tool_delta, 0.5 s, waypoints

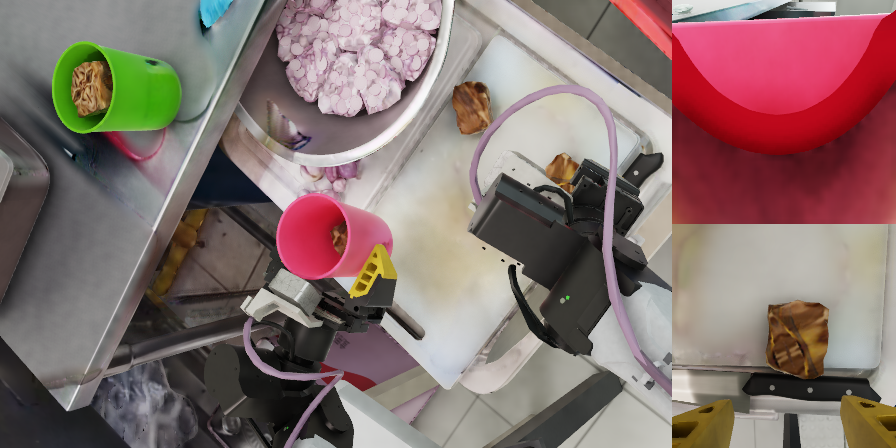R -255 859 -40, -35 91 21, 54 1 84, 55. L -486 798 -76, 35 15 93, 94 -2 -35, 77. Camera 960, -53 85 -6, 85 53 0

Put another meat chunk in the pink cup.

R502507510495504509501 L500501500499500500459
